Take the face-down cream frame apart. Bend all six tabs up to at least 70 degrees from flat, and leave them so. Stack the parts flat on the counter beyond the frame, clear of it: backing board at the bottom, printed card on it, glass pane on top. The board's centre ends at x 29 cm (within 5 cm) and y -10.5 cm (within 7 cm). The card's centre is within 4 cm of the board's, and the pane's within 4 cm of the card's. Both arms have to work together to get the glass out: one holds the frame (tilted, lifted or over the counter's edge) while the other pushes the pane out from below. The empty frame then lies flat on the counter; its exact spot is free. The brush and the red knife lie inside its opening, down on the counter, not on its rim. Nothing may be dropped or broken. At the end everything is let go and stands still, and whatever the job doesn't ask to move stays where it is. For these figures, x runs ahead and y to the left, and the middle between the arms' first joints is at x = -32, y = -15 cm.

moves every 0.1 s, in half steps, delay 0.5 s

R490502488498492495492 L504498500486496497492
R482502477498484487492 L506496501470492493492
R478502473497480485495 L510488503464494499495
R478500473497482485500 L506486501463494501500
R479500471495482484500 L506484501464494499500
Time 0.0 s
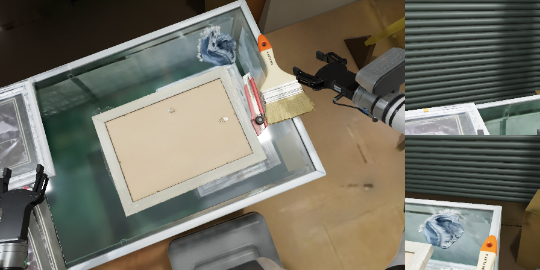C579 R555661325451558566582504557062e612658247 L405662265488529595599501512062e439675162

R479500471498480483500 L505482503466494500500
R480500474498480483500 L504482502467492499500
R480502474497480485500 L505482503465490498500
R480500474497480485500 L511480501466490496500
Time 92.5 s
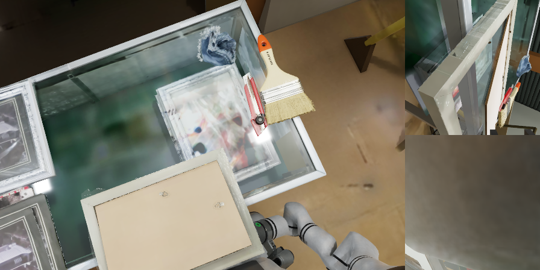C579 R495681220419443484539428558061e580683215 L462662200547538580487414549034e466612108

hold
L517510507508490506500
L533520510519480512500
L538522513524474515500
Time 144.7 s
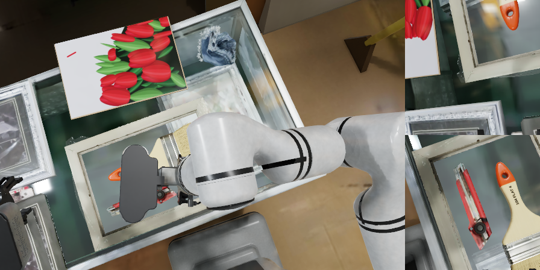C579 R487658258482598501498499600047e549598268 L407659250493591541514542410062e406604169

done
